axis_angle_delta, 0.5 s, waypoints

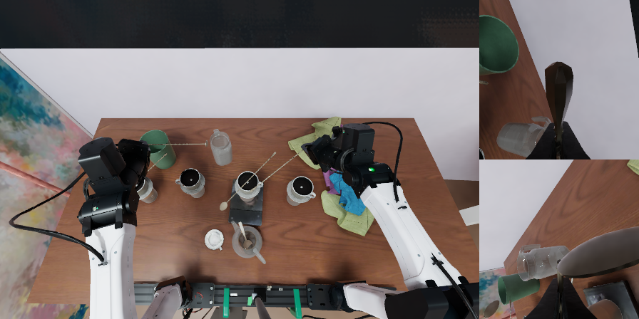R 429 -145 268, 67 42 -60, -35 -53 -77, 3. L 379 337 359, 88 12 -46, 47 -33 82, 3. Camera 72 57 848, 47 2 -88, 1 -100 -1

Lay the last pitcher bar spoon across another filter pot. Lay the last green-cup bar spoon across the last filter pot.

right position: -2.3 -4.4 -6.6; rotation: 0.69 0.48 0.55 16.5; gripper: 0.0
left position: -3.1 -0.5 -11.3; rotation: -0.95 0.05 0.31 23.7; gripper: 0.0
